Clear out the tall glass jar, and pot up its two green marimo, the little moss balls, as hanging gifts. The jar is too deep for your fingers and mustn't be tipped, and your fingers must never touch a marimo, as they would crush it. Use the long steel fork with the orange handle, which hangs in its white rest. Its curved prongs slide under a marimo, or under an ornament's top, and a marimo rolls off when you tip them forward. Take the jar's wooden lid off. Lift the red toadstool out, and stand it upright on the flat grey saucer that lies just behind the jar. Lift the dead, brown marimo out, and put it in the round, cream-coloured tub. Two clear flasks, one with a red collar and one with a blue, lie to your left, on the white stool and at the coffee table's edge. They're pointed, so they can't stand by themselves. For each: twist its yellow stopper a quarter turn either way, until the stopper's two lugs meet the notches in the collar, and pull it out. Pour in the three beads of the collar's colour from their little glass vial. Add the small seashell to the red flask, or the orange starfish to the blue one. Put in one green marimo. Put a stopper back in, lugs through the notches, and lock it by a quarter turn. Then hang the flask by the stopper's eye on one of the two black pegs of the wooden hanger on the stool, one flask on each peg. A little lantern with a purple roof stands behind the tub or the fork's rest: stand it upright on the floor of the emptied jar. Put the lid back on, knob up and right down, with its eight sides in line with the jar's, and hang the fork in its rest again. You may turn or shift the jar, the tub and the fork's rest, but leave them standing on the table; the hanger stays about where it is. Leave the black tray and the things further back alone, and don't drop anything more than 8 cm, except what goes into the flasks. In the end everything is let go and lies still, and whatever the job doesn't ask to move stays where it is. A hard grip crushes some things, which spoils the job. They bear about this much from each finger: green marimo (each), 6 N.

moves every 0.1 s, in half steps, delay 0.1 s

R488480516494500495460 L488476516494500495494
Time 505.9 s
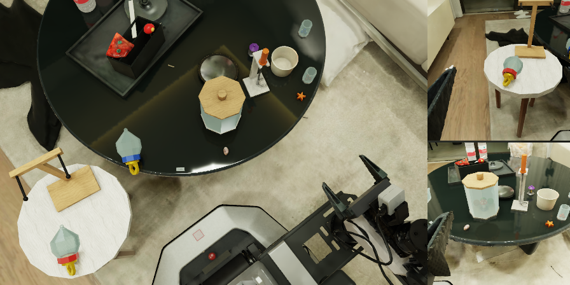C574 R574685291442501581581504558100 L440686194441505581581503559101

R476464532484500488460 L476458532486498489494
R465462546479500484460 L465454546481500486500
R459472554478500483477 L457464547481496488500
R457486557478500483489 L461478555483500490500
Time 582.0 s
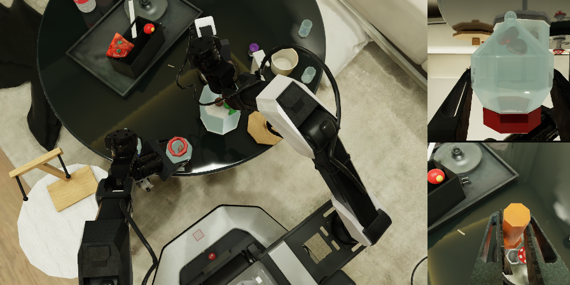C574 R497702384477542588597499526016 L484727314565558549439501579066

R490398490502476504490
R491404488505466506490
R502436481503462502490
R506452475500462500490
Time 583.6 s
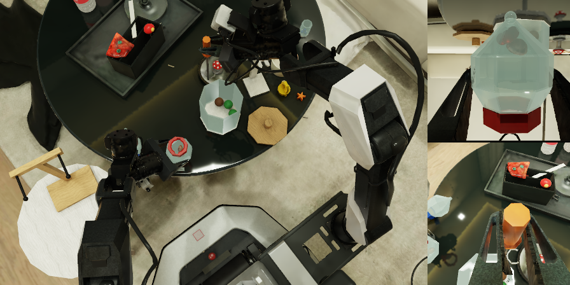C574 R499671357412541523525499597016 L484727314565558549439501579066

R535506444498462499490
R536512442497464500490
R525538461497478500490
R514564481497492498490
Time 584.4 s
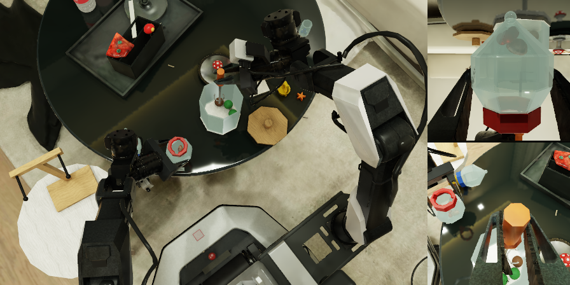C574 R506686345409541498497498600016 L484727314565558549439501579066

R501584496
R502574494
R502558494
R501546498
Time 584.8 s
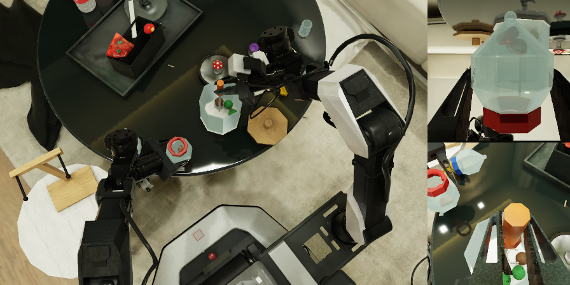C574 R506699345409542497497499600016 L484727314565558549439501579066

R500538503
R500534503
R503528500
R500518503
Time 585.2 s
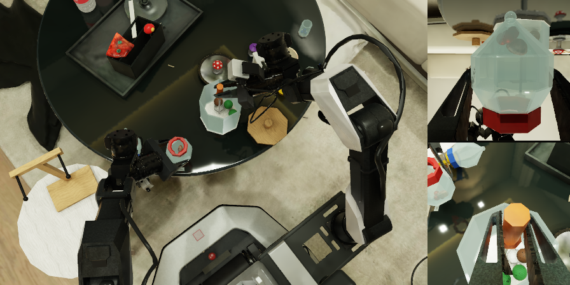C574 R506704346409542497497498600016 L484727314565558549439501579066

R500510510
R500508513
R502506511
R500510507
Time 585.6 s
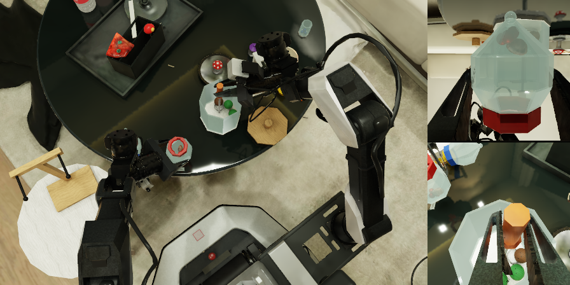C574 R506707347409542497496499600016 L484727314565558549439501579066

R499514504
R500512503
R500510500
R500510500
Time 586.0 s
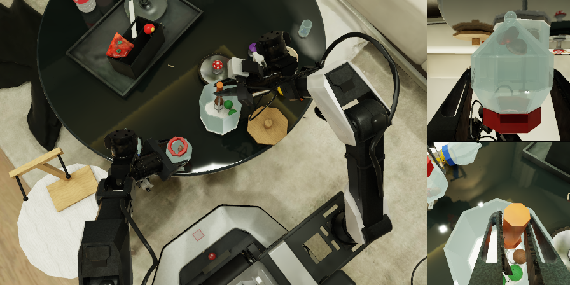C574 R506707348409541497496499600016 L484727314565558549439501579066

R501510498
R501510498
R501508498
R501508498
R500506500
R500506500
R502502501
R504498505497500500490
R503496510
R505494514
R503490512
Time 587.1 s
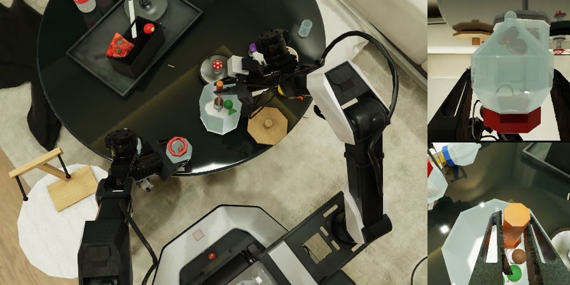C574 R506707349409541496496500600016 L484727314565558549439501579066

R502488511
R499480504
R497472500
R499458492
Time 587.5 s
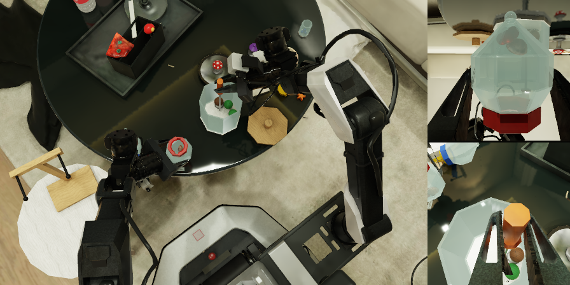C574 R507707350409542496496501600016 L484727314565558549439501579066

R498446486
R499424482
R500410477
R498384483505498504490
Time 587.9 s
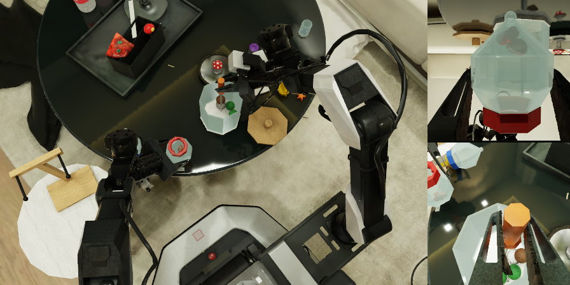C574 R507702348410543496497502600016 L484727314565558549439501579066

R497366488506498505490
R500356493508500506490
R508354493505500506490
R533394490504508505490
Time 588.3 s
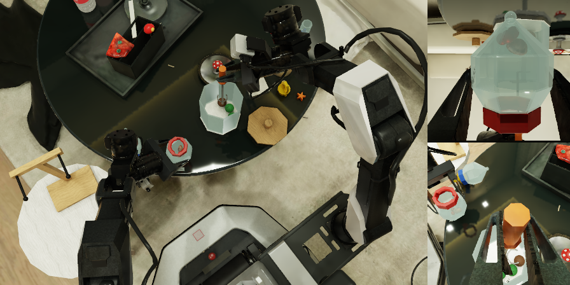C574 R508684346410543496497502600016 L484727314565558549439501579066

R556432485502514507490
R577466488498520506490
R579476495498522506490
R579480505499522504490
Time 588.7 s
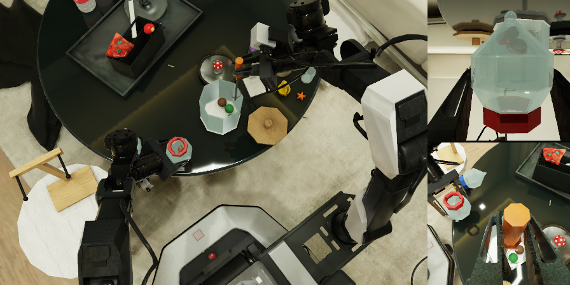C574 R518672345409542505507504600016 L484727314565558549439501579066

R577484511499522504490
R574490521498524506490
R571496526496524505490
R566500532496524505490
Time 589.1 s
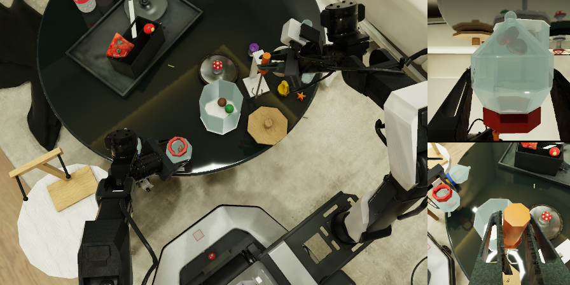C574 R531672348410541516521506598016 L484727314565558549439501579066

R562502537496524505490
R557506543499524504490
R554510551499524504490
R549516555498522503490
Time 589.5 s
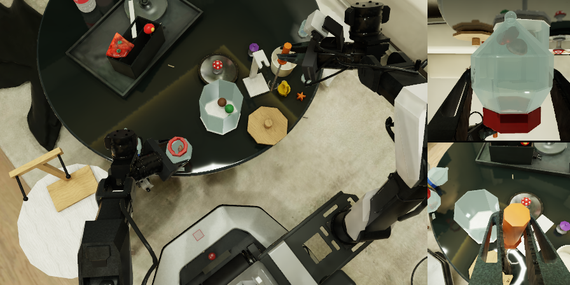C574 R542674356414540530537510593016 L484727314565558549439501579066

R545520557496522502490
R538520559498520503490
R533516563499518504490
R529518565498518503490
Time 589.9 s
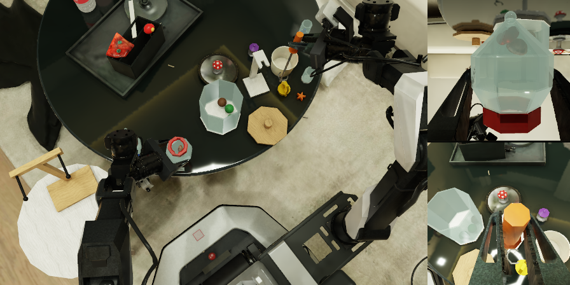C574 R552680368419541543552514585016 L484727314565558549439501579066

R527518568498518503490
R520518563500514503490
R513514555500510503490
R509510544500508503490
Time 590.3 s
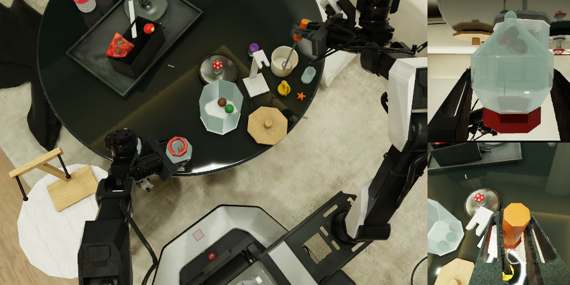C574 R556685379424541550560516578016 L484727314565558549439501579066

R505498526
R503496520503504502490
R502492521
R502492521503504502490
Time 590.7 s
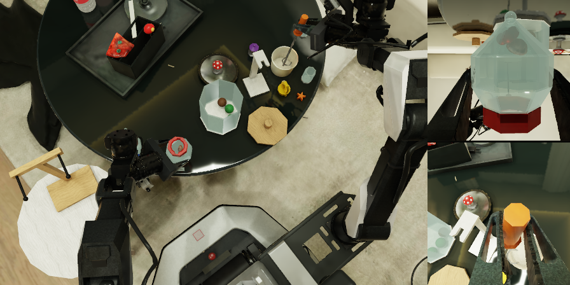C574 R558689386426542553564517575016 L484727314565558549439501579066

R501494518
R499492514
R499490514503502502490
R501490516
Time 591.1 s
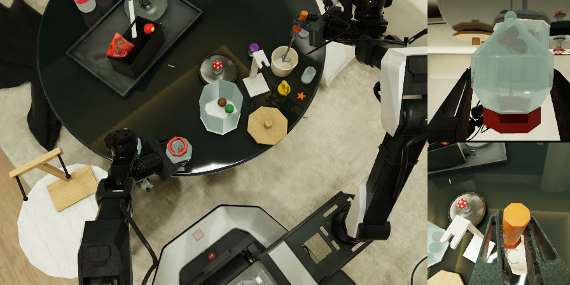C574 R558690389427542555566518573016 L484727314565558549439501579066

R499490514
R498488509
R499486504
R499484502
